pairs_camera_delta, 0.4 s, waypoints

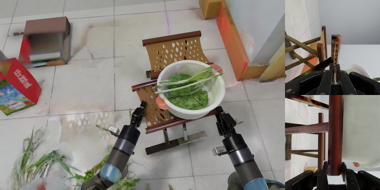R 310 65 898, -28 -85 44, -3 -45 -89, 30. L 5 42 929, 40 -83 39, -3 -44 -90, 8. Camera 1213, -4 -47 -88

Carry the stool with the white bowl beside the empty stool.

R: position x=+34 y=+0 z=+16 rotation rx=+0.2 ry=+1.6 rz=+3.0 grip=-30 | L: position x=+36 y=-15 z=+27 rotation rx=-0.3 ry=+1.9 rz=+3.0 grip=-8
